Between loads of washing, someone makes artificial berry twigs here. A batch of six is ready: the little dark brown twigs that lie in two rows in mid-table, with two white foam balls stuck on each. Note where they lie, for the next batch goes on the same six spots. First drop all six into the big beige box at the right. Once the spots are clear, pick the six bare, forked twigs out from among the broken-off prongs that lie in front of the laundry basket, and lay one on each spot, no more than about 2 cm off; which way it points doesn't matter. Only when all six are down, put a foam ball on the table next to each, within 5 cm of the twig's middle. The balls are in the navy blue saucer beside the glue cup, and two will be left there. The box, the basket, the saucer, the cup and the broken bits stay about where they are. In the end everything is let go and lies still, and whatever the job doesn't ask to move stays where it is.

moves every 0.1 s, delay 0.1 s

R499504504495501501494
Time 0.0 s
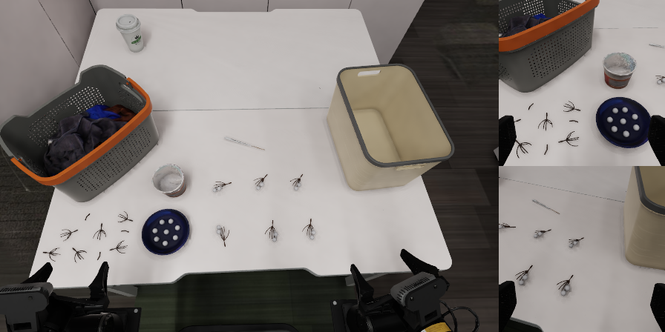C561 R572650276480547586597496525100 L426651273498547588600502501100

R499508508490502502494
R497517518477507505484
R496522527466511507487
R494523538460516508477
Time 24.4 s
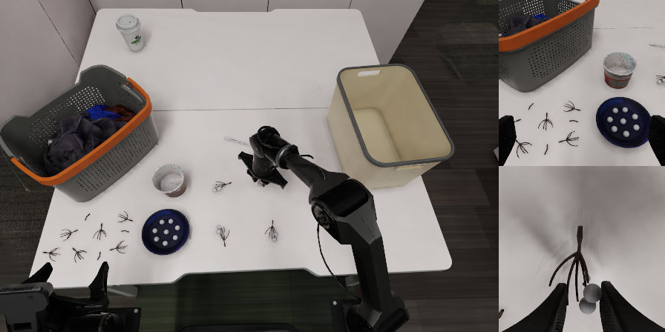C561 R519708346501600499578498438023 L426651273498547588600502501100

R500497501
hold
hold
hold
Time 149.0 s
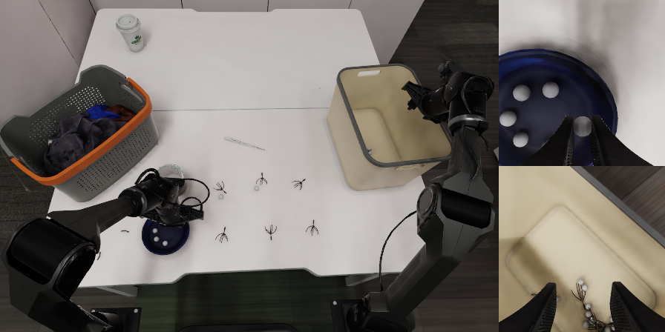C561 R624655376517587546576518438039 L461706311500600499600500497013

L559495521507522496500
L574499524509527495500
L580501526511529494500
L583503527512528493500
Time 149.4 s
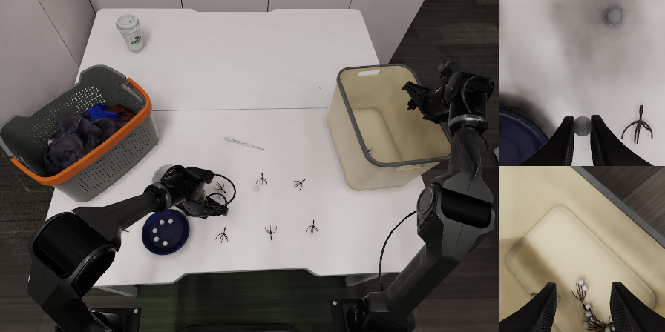C561 R624655376517587546576518438039 L481703318506600508596496473013

L584504529514527492500
L586506531515526491500
L586507531516525491500
L586510531515523491500
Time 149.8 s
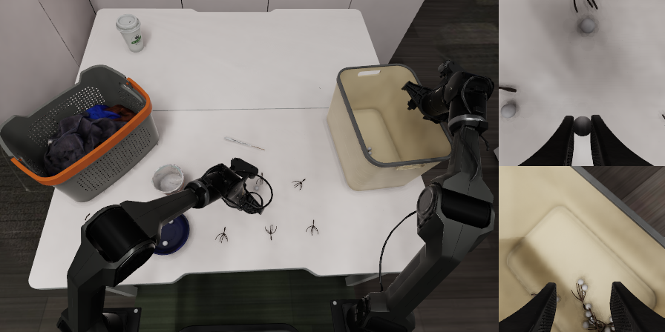C561 R624655376517587546576518438039 L509704328519596519583495444013

L585511531515520492500
L576516528512516493500
L566519525510513494500
L543521518506508497500
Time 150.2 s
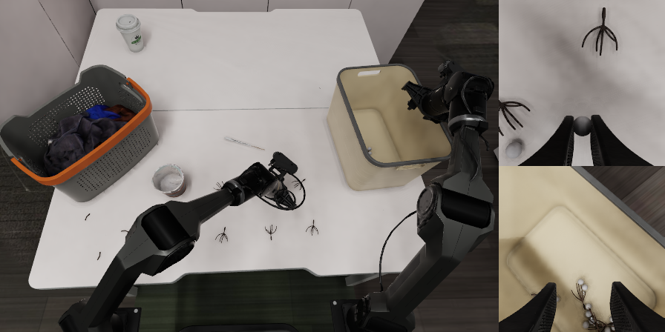C561 R624655376517587546576518438039 L536708338533590528568498427013

L524522512502504500500
L510519506
L504516504
L502512502
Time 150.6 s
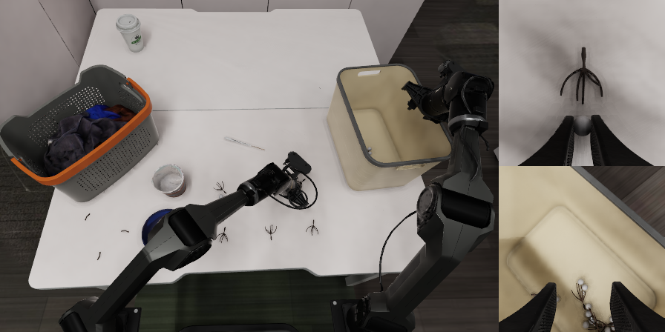C561 R624655376517587546576518438039 L545714342535589529565499424013

L502509502
L501507502
L501506501
L500505501500501500516
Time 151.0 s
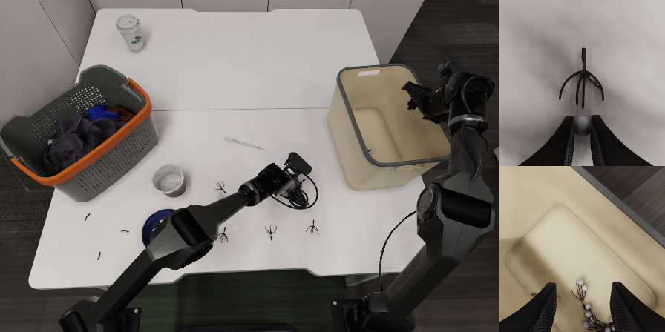C561 R624655376517587546576518438039 L546715342535589529565499424013

L500505500500501500516
L500505500500501500509
L500505500
L500504501
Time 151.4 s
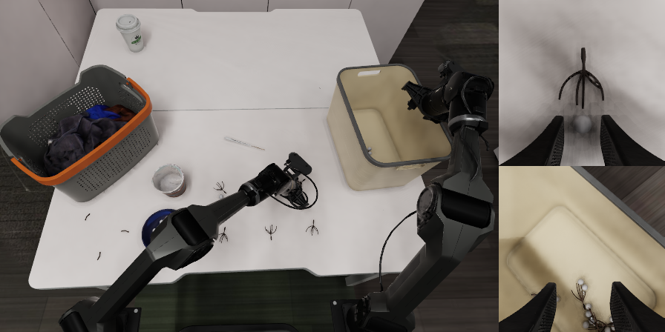C561 R624655376517587546576518438039 L546715342535589529564500423027

L500502501
hold
hold
hold
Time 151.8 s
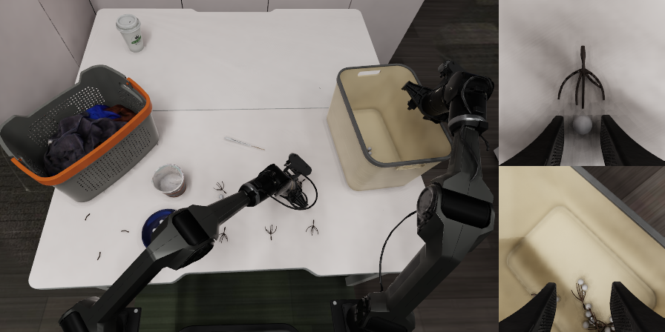C561 R624655376517587546576518438039 L546716342535589529563500423027

hold
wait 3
L497493498
L494486495
L480478488498496500500
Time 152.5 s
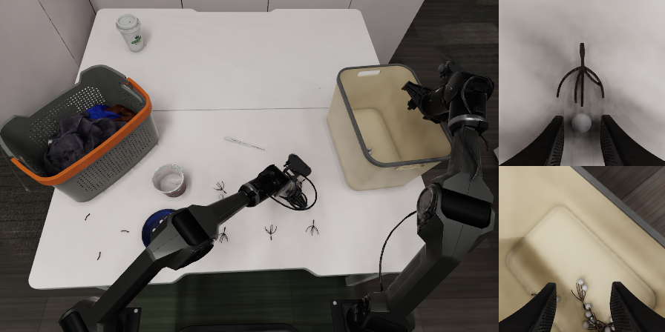C561 R624655376517587546576518438039 L545717342535590528564500423027

L468472483496492500500
L451474477492486501500
L438479474490481501500
L429486472488476502500
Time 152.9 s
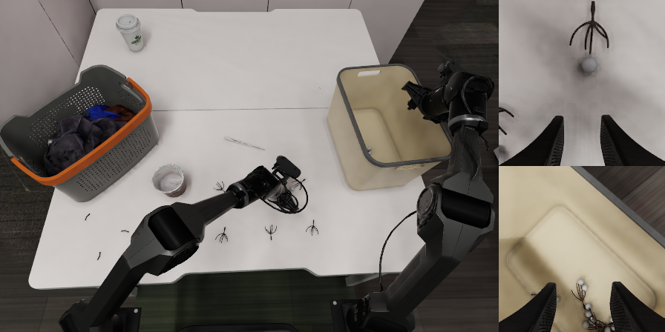C561 R624655376517587546576518438039 L533710334530592525570497429027

L427490471487473502500
L427493470486471503500
L427494470486470504500
L427495469487468504500
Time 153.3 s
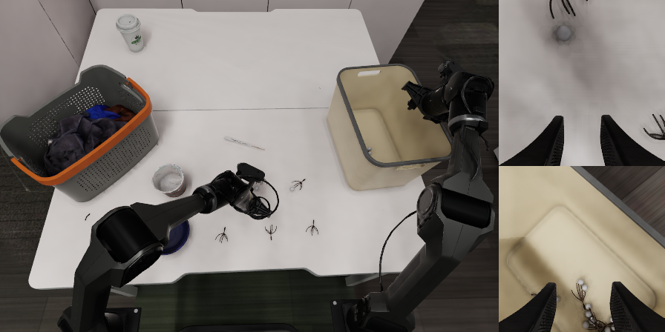C561 R624655376517587546576518438039 L508707324519596518588491453027

L425497467486466505500
L424499466486465506500
L423500466487465507500
L424501465488465506500
